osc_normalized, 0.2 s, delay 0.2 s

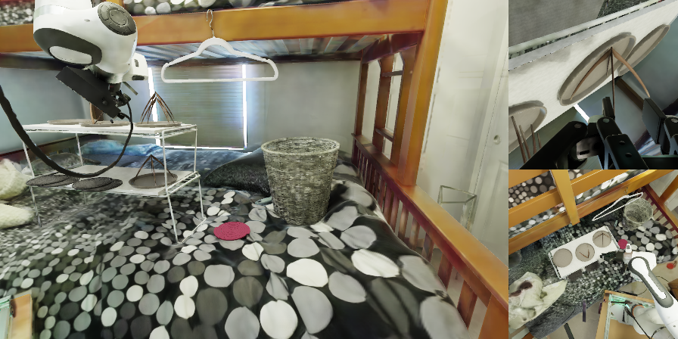R 434 -371 551, 87 3 -48, 36 64 68, 33. Camera -498 -238 587, 77 -56 -31, -60 -80 -2

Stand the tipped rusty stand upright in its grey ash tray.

[0.010, -0.001, 0.001, -0.005, 0.000, -0.002, 0.27]
